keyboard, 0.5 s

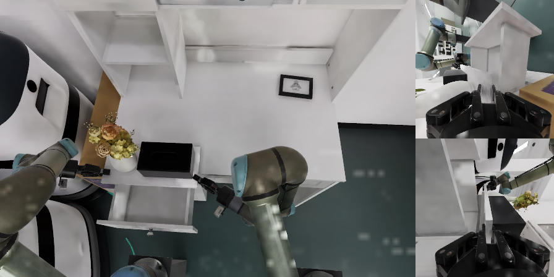R -99 1048 273, -85 0 53, 0 -100 0, 16. L -486 1047 301, 87 49 0, -49 87 3, 28. Camera 1057, -5 92 40, 100 5 0

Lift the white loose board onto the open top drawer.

R> r17 i2 x16 L> r19 i1 x28
